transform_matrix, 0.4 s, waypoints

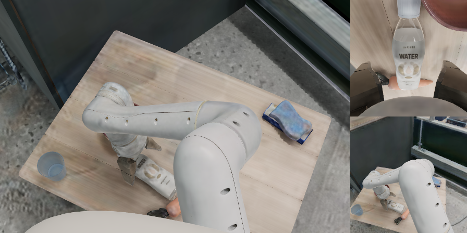R 500 127 67, -17 -33 -93, 88 -48 0, 98. Camera 105 -13 1272, 42 6 -90, 13 -99 0
matrix: 0.444 0.879 -0.175 0.500 0.815 -0.477 -0.329 0.127 -0.372 0.004 -0.928 0.067; gripper: 0.098

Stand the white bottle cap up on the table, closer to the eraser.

matrix: 0.444 0.879 -0.177 0.499 0.814 -0.478 -0.331 0.126 -0.375 0.003 -0.927 0.028; gripper: 0.099
